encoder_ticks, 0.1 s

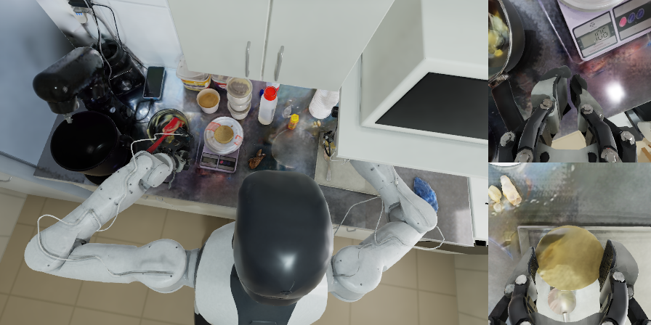R joints -14 -34 14 -89 -10 41 60, 535 -332 21, 41 -6 -91, -14 -99 0, 75. L joints 7 -1 -8 -129 3 8 -53, 374 276 115, 42 -26 -87, -53 -85 0, 0. Camera 53 51 1118, 30 0 -95, 4 -100 1
1888,1661,2209,1038,1935,2511,2731,75,2127,2034,1957,577,2085,2137,1442,0

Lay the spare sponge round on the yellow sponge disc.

1934,1672,2212,1019,1925,2519,2782,73,2127,2034,1957,577,2085,2137,1442,0
